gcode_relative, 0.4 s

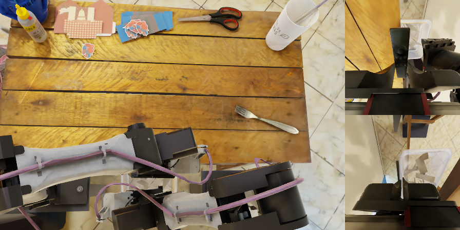R -27 -6 -60, 15 30 -94, 99 0 15, 2. L 66 12 41, -2 -13 -99, -100 3 1, 37. Camera 0 -6 846, 23 -7 -97, -2 -100 7

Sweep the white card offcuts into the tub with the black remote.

T1 G91 G1 X0.0 Y0.0 Z0.0 A0.0 B0.0 C0.0 S0.0
T2 G91 G1 X-0.2 Y8.0 Z9.3 A0.1 B0.1 C0.1 S0.0
